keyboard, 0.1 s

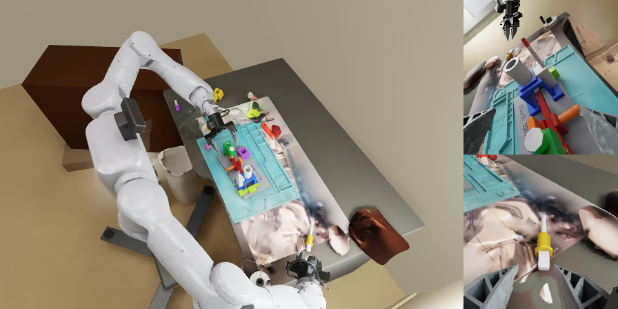R 272 1056 301, 24 56 79, 96 -2 -28, 33. L -16 992 729, 45 46 -76, -83 53 -17, 82. Camera 1118, 0 82 57, 100 0 0

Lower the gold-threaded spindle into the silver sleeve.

R> d2 f3
